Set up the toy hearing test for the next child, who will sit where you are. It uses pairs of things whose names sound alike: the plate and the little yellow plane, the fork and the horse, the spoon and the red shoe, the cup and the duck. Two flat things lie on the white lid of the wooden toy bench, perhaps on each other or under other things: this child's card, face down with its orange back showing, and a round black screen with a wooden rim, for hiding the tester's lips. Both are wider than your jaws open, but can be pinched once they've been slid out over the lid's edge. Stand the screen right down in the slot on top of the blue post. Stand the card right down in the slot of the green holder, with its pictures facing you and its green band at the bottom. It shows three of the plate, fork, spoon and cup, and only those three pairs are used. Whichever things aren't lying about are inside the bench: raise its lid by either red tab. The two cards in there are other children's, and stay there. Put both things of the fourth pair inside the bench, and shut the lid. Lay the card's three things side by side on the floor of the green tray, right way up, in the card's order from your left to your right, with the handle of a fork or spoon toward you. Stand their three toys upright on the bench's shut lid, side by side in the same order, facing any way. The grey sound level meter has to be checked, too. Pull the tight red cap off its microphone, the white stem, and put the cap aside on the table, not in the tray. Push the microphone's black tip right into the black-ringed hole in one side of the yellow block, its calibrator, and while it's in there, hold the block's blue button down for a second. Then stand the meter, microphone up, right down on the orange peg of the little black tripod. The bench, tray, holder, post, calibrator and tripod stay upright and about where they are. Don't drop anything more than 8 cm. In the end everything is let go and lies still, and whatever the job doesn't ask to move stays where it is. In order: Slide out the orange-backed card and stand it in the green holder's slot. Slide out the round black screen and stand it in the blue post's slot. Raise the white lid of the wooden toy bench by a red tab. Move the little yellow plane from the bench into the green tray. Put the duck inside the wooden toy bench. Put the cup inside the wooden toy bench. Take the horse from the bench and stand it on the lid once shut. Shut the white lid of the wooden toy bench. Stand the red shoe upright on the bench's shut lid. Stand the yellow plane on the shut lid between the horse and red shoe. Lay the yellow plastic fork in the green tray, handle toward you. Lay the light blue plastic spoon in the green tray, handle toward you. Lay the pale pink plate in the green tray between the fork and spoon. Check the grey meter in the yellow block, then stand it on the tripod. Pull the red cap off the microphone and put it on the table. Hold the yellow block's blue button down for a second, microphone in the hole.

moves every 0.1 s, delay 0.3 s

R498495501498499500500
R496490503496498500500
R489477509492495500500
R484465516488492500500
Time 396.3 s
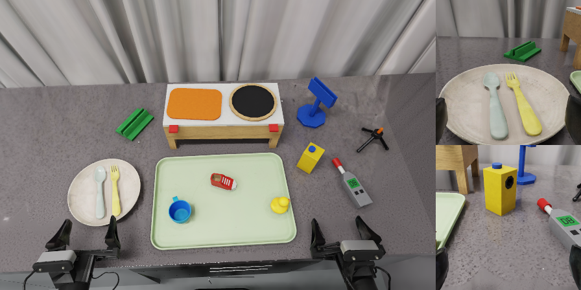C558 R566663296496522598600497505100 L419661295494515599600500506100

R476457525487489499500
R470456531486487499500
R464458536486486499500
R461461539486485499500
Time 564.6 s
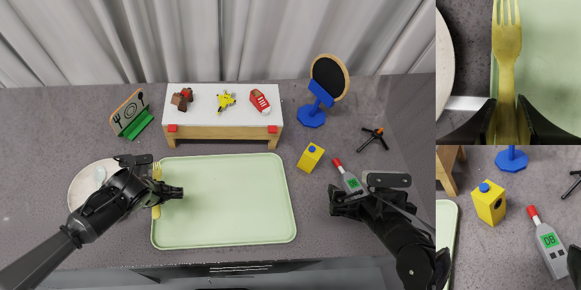C558 R570639307500561579600501500096 L457665312500594534600498507016

L506518500
L504518500
L503516500
L502512500
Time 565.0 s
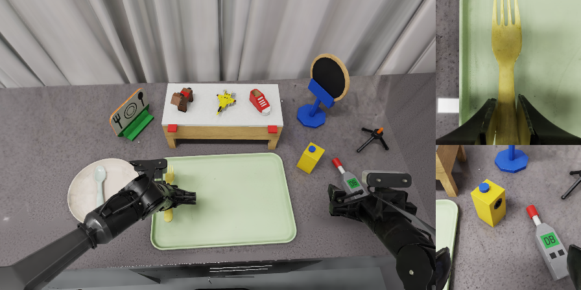C558 R570639307500561579600501500096 L462669312501594534600498505016

L501511501
L499512501
L499513500
L499512500
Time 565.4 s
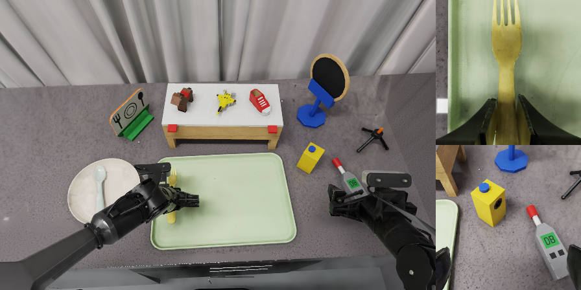C558 R570639307500561579600501500096 L464672312501594534600497505016

L499511500
L499508500
L498507500
L498506500
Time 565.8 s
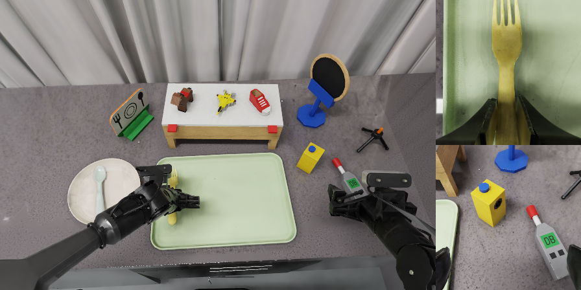C558 R570639307500561579600501500096 L464675312501594534600497505016

L498506500
L498505500500502502514
L498505500
L498504500
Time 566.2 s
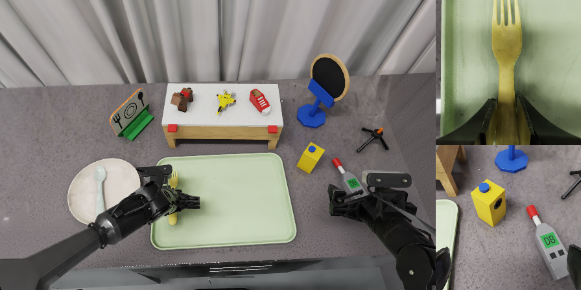C558 R570639307500561579600501500096 L464675312501594534600497505016

L499503500500501502490
L499502500500501501489
L500501499500501500495
hold
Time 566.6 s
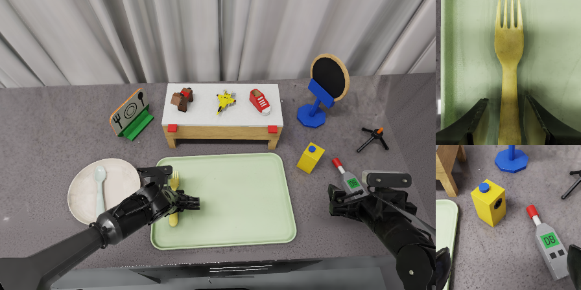C558 R570639307500561579600501500096 L463676312500594534600499504024

hold
hold
L500500499500500500517
L500500499500500500517
L499500499500499501508
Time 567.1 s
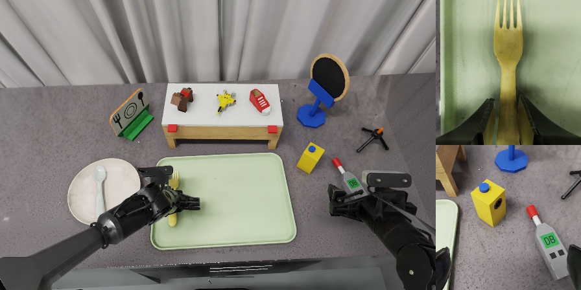C558 R570639307500561579600501500096 L464677312500594535600499503019

L498500499
L498500499
L498500499
L498500499
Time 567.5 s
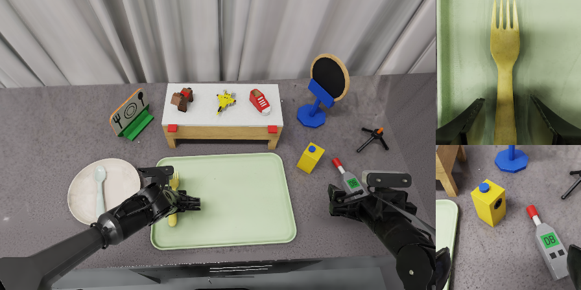C558 R570639307500561579600501500096 L464677312500594535600499502035

hold
hold
hold
hold
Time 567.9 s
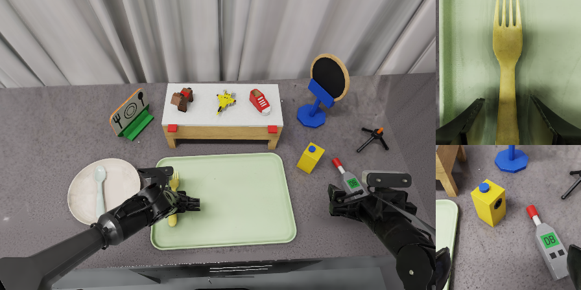C558 R570639307500561579600501500096 L464677312499594535600500503035

L500497500
L500496499
L500490498
L501485496
L501477495
L502472495
L490473496501499498500
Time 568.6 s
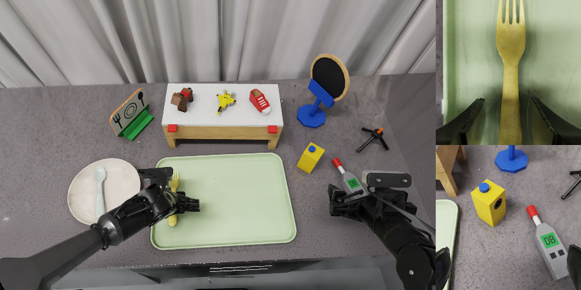C558 R570639307500561579600501500096 L463676311498594534600501504035

L479475498
L467484501501497499500
L461491504501497499500
L460497504501497500500
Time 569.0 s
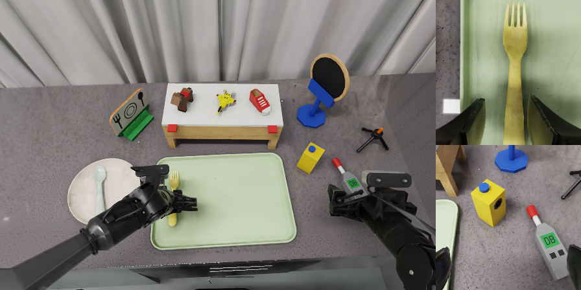C558 R570639307500561579600501500096 L460668309498594535600500505035

L461500504501497500506
L461500506502497499506
L463500508502498498500
L463500509503498498500
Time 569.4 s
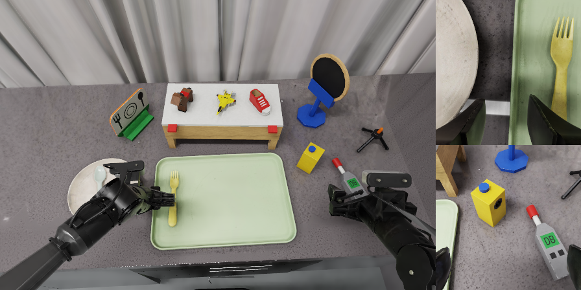C558 R570639307500561579600501500096 L447666310495593535600501510036

L463500509503498498500
L464499510504498498500
L468499510504499498500
L474499510504499498500
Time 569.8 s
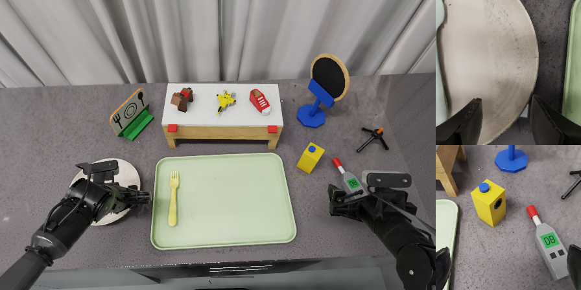C558 R570639307500561579600501500096 L431666310492593535599502516040

L479499510504499498500
L484498510504499498500
L487498510505499498500
L491498510505500498500
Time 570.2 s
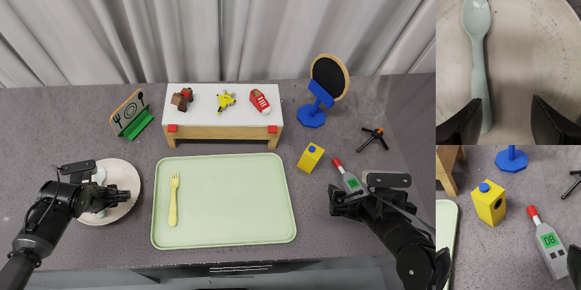C558 R570639307500561579600501500096 L421667310491593535598503518040

L493497510505500498500
L494497510504500498500
L494497510504499498500
L494497511505499498500
